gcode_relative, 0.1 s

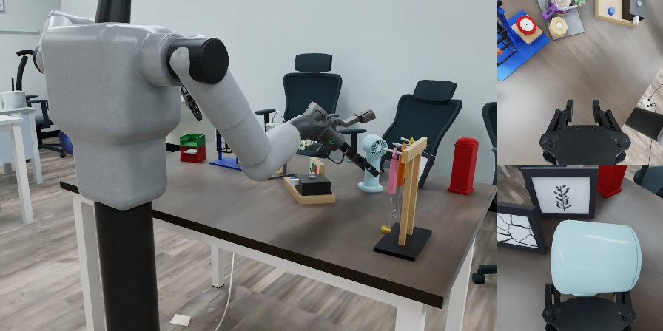R 653 -347 65, 56 -51 -65, -68 -74 0, 72. L 467 189 208, 6 -57 -82, -69 -62 38, 32. Camera -606 -781 417, 79 56 -26, 58 -81 0

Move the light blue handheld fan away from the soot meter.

T1 G91 G1 X0.3 Y-0.7 Z-0.9 A0.0 B0.0 C0.0 S72.1
T2 G91 G1 X0.0 Y0.0 Z0.0 A0.0 B0.0 C0.0 S32.5
